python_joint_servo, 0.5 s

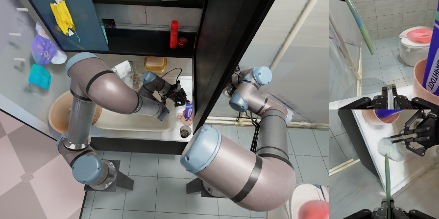R joints 58 -103 130 -132 -58 -1, 491 -288 218, 47 33 -82, 32 81 50, 6. L joints 47 -56 117 -187 -131 227, 435 -149 81, -11 -78 -62, -98 19 -7, 9. Camera -97 -14 994, 46 0 -89, 5 -100 2
right.servo_j([1.018, -1.800, 2.273, -2.302, -1.010, -0.014])
right.gripper.move(0.006)
left.servo_j([0.829, -0.975, 2.037, -3.265, -2.289, 3.965])
left.gripper.move(0.009)

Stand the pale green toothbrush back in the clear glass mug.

right.gripper.move(0.000)
left.servo_j([0.831, -0.978, 2.042, -3.259, -2.285, 3.968])
left.gripper.move(0.028)
